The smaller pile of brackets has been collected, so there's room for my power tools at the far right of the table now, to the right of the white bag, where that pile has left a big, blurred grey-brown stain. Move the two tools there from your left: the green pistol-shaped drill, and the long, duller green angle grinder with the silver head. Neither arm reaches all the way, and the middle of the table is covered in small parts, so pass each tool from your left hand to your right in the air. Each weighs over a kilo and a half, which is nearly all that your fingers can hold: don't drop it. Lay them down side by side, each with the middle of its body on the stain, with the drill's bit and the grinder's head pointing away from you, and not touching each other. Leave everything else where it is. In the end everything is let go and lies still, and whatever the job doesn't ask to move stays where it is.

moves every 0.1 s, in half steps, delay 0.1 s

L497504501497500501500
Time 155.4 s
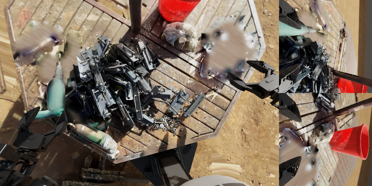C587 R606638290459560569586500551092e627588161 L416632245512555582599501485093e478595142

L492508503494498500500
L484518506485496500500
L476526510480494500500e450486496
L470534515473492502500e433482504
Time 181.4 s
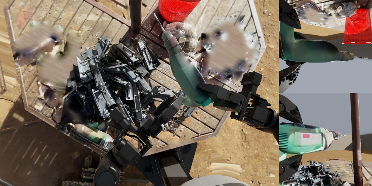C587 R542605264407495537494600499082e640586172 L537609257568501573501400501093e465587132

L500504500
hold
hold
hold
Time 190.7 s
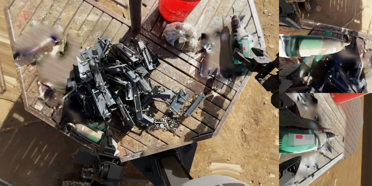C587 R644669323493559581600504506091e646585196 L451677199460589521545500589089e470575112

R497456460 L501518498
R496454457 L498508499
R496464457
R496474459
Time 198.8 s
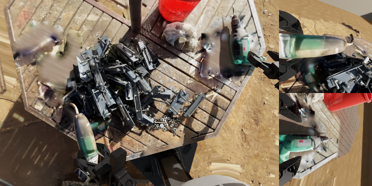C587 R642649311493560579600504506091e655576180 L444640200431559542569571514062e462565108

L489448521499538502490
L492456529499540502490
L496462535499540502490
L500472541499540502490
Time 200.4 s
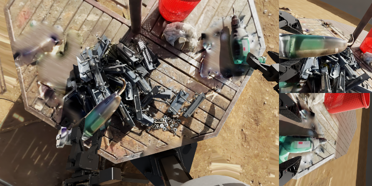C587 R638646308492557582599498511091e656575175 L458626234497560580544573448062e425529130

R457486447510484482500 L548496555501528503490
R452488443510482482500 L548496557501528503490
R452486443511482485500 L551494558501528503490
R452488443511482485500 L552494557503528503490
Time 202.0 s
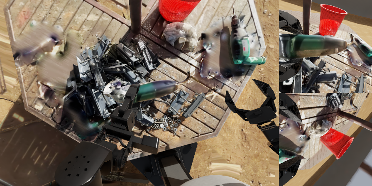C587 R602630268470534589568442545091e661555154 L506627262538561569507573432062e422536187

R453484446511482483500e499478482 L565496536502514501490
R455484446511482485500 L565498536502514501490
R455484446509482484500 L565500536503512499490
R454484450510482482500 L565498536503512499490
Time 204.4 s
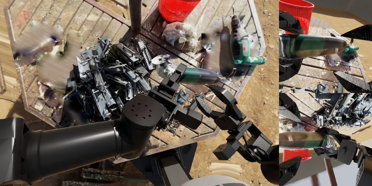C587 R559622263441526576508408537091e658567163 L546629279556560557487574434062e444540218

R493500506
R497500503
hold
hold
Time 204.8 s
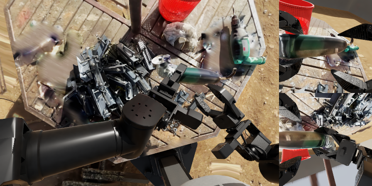C587 R558622264441526576507407537091e657569164 L546629279556560557487574434062e444540218

hold
R498502504501498498500
R494504508
R486506518
R478508526
R473510534
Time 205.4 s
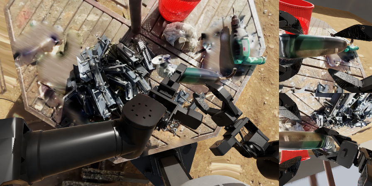C587 R556624267441527576506407537091e655572166 L546629279556560557487574434062e444540218

R469510537
R479506524
R483504519
R483506521
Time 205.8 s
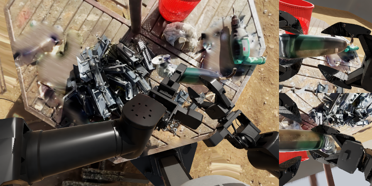C587 R552626273441526576506407537091e651577169 L546629279556560557487574434062e444540218

R482504523
R487502514
R490502509502500501495
R490504509502500501495
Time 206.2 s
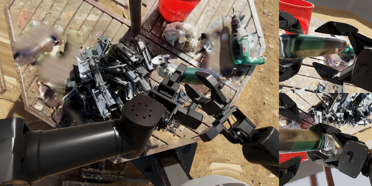C587 R549627276441526576506407537091e648580171 L546629279556560557487574434062e444540218

R489504511
R491502511
R492500508
R493500506
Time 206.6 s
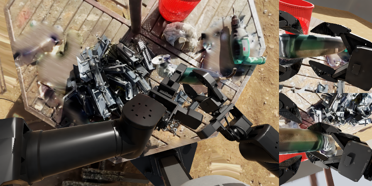C587 R548627278441525576507407536087e646582172 L546629279556560557487574434062e444540218

R491502507
R494502504
hold
hold
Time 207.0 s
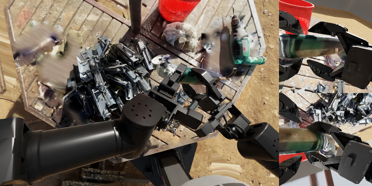C587 R547628279441525576507407536087e645583173 L546629279556560557487574434062e444540218

hold
R498500499500500500460
R500500500500500500460
R500500500500500500460
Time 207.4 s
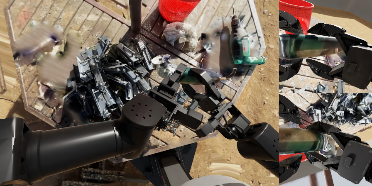C587 R547627279441525576507407536066e645583173 L546629279556560557487574434062e444540218

R500502500499500497460
R500502500498500499460
R500502500500500500460
hold
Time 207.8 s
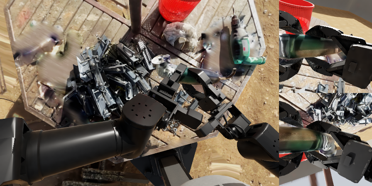C587 R547627279441525576507407536066e645583173 L545629279556560557487574434062e444540218

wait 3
R500496500 L499502497
R499492502 L497506497497500501490
R498488504502500501490 L496510494497500501504
R496484505 L494512493
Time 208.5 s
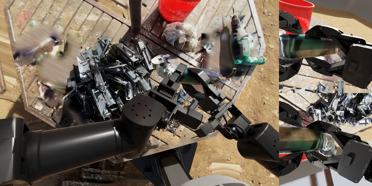C587 R547627279441526576506407536066e645583173 L545629279556560557487574434062e444540218

R495482507505500504490 L493516491497500503507
R495478507505500504490 L491518490
R495478507505500504490 L491518490494498504514
R494476508505500504490 L489520489494498504500
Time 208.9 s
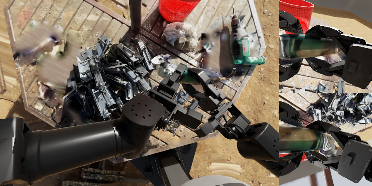C587 R547627279441526576506407536066e645583173 L546629279556560557487574434064e444540218

R494476508506500502490 L487516486494498504517
R494472508507500503490 L480516481494498504510
R492468508507500505490 L466506473494498504516
R492466510508500506490 L453500467493498506513
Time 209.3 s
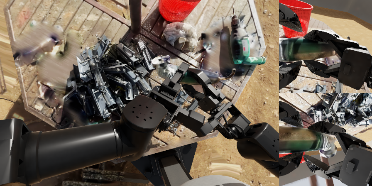C587 R547628279441527576506407537066e645583173 L546625277558558557488575435083e443539217

R492470508507500505490 L458512471493498506509
R495476507506500502490 L460520470492496508500
R498484506 L462520467491496507500
R500490506 L465516470491498507500
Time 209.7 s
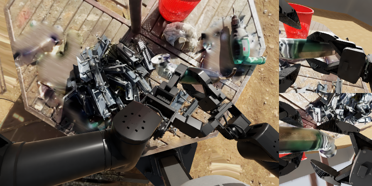C587 R546626279441524577507407535066e645583173 L543620274558558558488576436093e439536214

R500494504 L465522475491498507500
R499496502 L467526475491498507500
L471530477489496506500
L473528478491496505500
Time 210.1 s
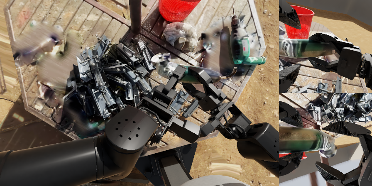C587 R546625280441524577507406534066e645583173 L541618273558558558488576436093e436533212

L473528478491498505500
L470526479491498507500
L472526479491496507500
L474530480491496507500
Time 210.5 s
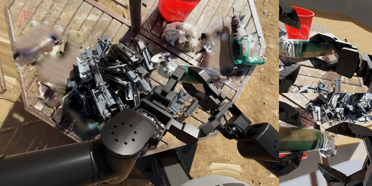C587 R546625280441524577507406534066e645583173 L540616272558557558488577437093e435533211

L477534484489496506500
L477536484489496506500
L477536484491498507500
L478536484491498507500
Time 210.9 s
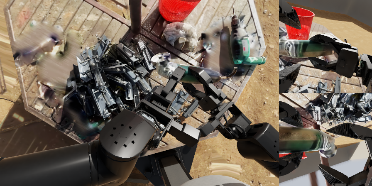C587 R546625280441523577507406534066e645583173 L539616272558557558488577437093e435532210

L478538484489496506500
L482526490494496504500
L490514494
L494508498
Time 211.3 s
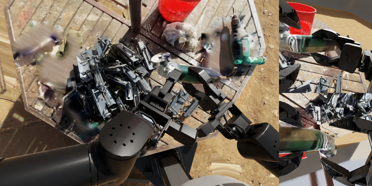C587 R546625280441523577507406534066e645583173 L537620270556560557487574434093e434533210

L498504499
L498504499
hold
hold
hold
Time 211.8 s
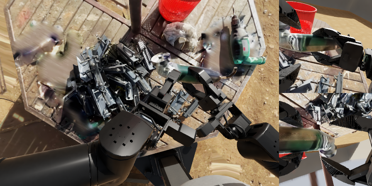C587 R546625280441523577507406534066e645583173 L537620270556561557487574434093e434533210

hold
R505502504499502502490
R510504506499504502490
R526512515498510499490
R541522522496518498490
R555530530496524500490
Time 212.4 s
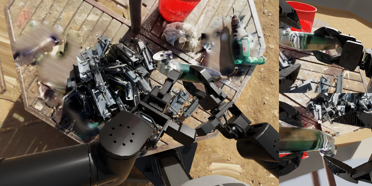C587 R549625283446523581511407534066e643584172 L537620270556561557487574434093e434533210

R557532530496526500490
R564534533496528500490
R566534534495528502490
R566536534495528502490
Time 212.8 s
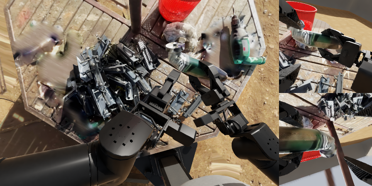C587 R561630289461524589519408533066e638586169 L537620270556561557487574434093e434533210

R564534533496528500490
R563530535496528500490
R562528537496528500490
R564528538496528500490
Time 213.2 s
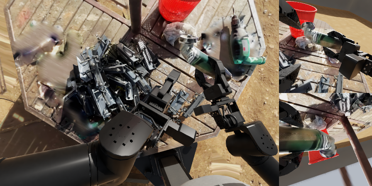C587 R573637296480527594527409532066e631589168 L537620270556561557487574434093e434533210

R564528538497528501490e479516524
R562528537497528501490e483516530
R558528537496526498490
R553526535496526500490
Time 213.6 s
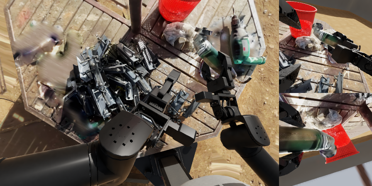C587 R585642303499530595535411528066e625592172 L537620270556561557487574434093e434533210

R562526537497528501490
R566526539498528499490e487514547
R564528538496526498490e492512555
R550530541497522501490
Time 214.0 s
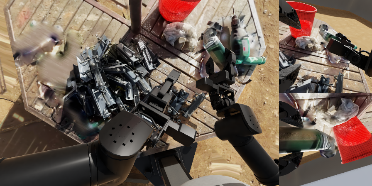C587 R598648309518533593541412523066e619596179 L537620270556561557487574434093e434533210

R543532542498524504490
R550540541497524503490e477510560
R550544541497524503490e487506568
R542544544499520502490
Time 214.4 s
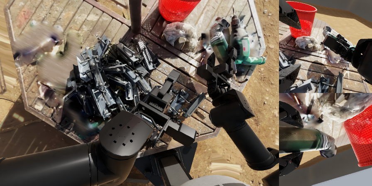C587 R606657316532536588549414517066e613597189 L537620270556561557487574434093e434533210

R533546544498520504490
R535548541498520506490
R535544536497518507490e491492568
R524524525498510504490e513492551
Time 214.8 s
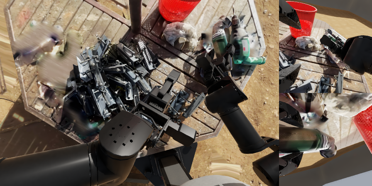C587 R612667323542540581557418511066e608598200 L537620270556561557487574434093e434533210

R517518522497504507490
R513524521498504514490
R514524513497504512490
R515522506495504517490e529494514
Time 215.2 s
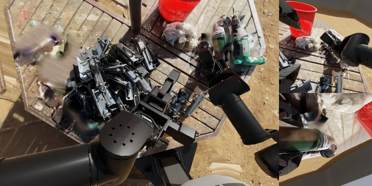C587 R613671326542544579563423510066e609597206 L537620270556561557487574434093e434533210

R507522505495502526490e540494508
R507508509499498517490
R505504509500498520490
R504516500495500526490
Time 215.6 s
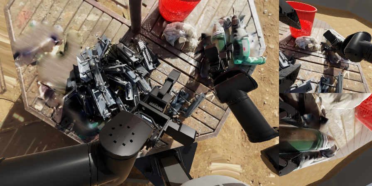C587 R612674327534553578576435511066e614596207 L537620270556561557487574434093e434533210

R510516498495500522490
R511510500496500524490e542492498
R505508504497498533490e548490499
R505504504498496530490
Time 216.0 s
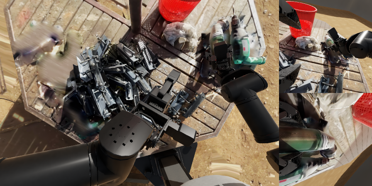C587 R612677327522562575587453513066e618595206 L537620270556561557487574434093e434533210

R506504502498500525490
R508504501497500516490
R509500504500500511490
R507498505501500507490
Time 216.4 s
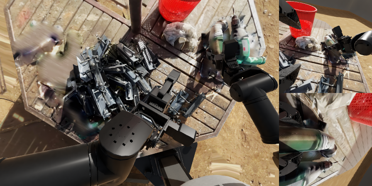C587 R612678326515566574593464513066e622595205 L537620270556561557487574434093e434533210

R507498503e514496504
R505498504e514496504
R505500504
hold
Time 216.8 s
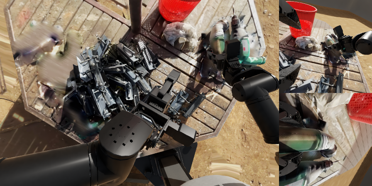C587 R612678326514566574593466513066e623594205 L537620270556561557487574434093e434533210

R504500502
R504498502
hold
hold
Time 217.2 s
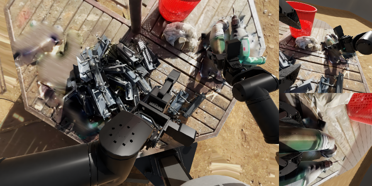C587 R613678327514565574593466513066e624594205 L537620270556561557487574434093e434533210

hold
hold
R500504500
R500506500
R501512498
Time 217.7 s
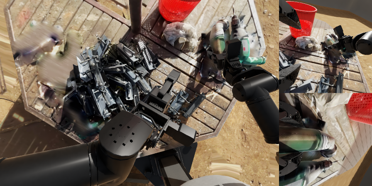C587 R613678327513565575593466513066e624594205 L537620270556561557487574434093e434533210

R498512499
R499512497498500499514
R500512496496500500514
R499512491496500500514e510496506
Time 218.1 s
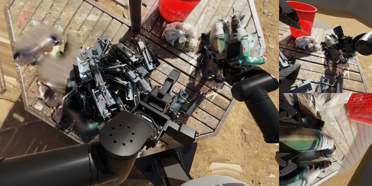C587 R612675330513562577593466512073e624594206 L537620270556561557487574434093e434533210

R503528473492500499508e513496501
R498518464490498498500
R492502462489498500500
R492484458489500500500
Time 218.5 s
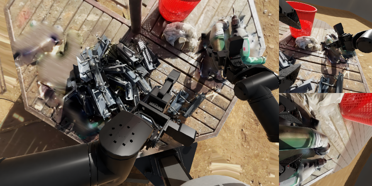C587 R611671330512562578593466512080e627593206 L537620270556561557487574434093e434533210

R492472453489500500500
R492462447491500501505
R497458440492500499505
R499458435490500498509
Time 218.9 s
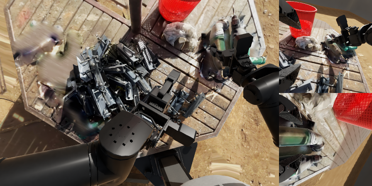C587 R609657325513562578593466512083e631593200 L537620270556561557487574434093e434533210

R499458435489500500507
R501474446489500500506
R503494456491500501500
R502518464489500500500
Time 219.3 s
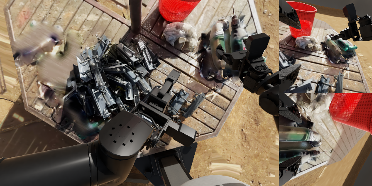C587 R609644319513562578593466512090e633592195 L537620270556561557487574434093e434533210

R504532469488500497500
R503536473490500498500
R500534474489498500500
R500538474489498500500
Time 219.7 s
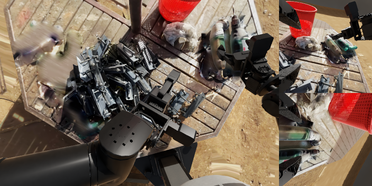C587 R609644319513562578593466512091e634592194 L537620270556561557487574434093e434533210

R503538473489500500500
R501526481492500499500
R498516488
R498508495
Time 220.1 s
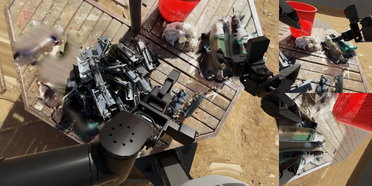C587 R609648316513565575593466513091e634592194 L537620270556561557487574434093e434533210

R499504497
hold
hold
hold
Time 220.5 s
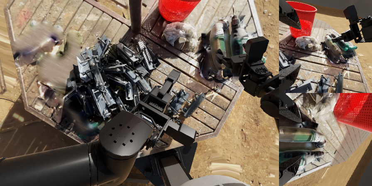C587 R609648315513565575593466513091e634592194 L537620270556561557487574434093e434533210

hold
hold
hold
hold
